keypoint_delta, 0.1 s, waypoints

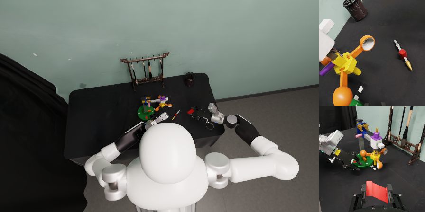R 206 1061 462, -88 26 40, 41 0 91, 41. L -43 1206 488, 31 67 67, 57 43 -70, 26. Camera 1267, -2 90 43, 100 2 0

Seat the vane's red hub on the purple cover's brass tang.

R500501500516500536482500462 L569487499533493481511519483
